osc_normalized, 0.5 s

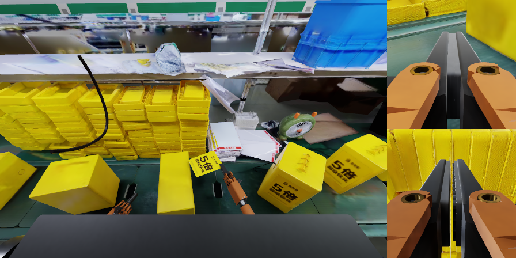R 428 -155 252, 94 34 0, 0 0 -100, 1. L 326 352 95, 88 -42 -21, -44 -90 -1, 0. Base. Camera 54 0 921, 71 1 -70, 0 -100 -1

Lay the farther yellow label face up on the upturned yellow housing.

[-0.049, 0.163, -0.007, -0.003, 0.005, 0.094, 1.00, 0.000, 0.000, 0.000, 0.000, 0.000, 0.000, 1.00, 0.000, 0.000, 0.000]
